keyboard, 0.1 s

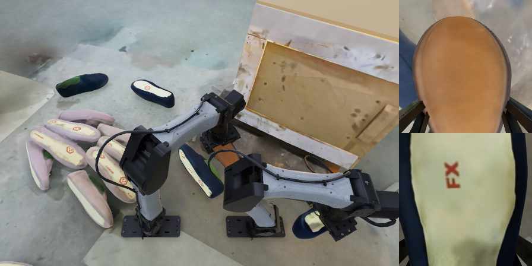R 379 702 177, 15 99 6, 42 -1 -91, 78. L 89 709 429, 15 98 9, 88 -18 44, 77. Camera 849, 1 83 56, 100 -2 0

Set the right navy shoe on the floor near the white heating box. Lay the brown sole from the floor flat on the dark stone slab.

R> d5 f10 s6 e1 j1 x40 L> d13 f3 s1 k1 q2 j1 x40
